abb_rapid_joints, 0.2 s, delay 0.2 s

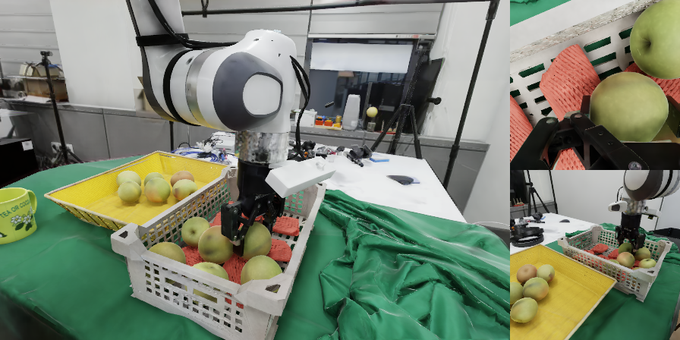R joints -25 21 7 -140 -5 158 -85, 452 -145 71, -3 0 -100, -95 32 3, 71. Camera 93 -297 357, 86 38 -34, 42 -91 5
MoveAbsJ [-25.3,21.3,6.7,-139.7,-5.2,158.5,-85.0], vmax, fine, tool0;
g_MoveTo 71.2;

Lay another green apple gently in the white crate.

MoveAbsJ [-25.9,22.7,6.8,-139.8,-5.2,161.5,-86.6], vmax, fine, tool0;
g_MoveTo 31.3;
